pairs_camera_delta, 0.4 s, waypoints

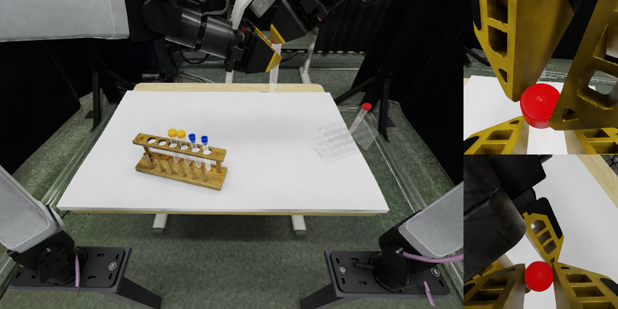R 83 -211 367, -55 26 79, 49 -66 56, 20. L 76 -184 395, 94 15 32, 12 73 -67, 26. Camera 466, -1 -66 -75

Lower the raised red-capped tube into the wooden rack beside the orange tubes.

R: position x=+0 y=+1 z=-1 rotation rx=-0.3 ry=-0.1 rz=+0.0 grip=+15 | L: position x=+1 y=-4 z=-1 rotation rx=+1.1 ry=+0.6 rz=-0.9 grip=-16
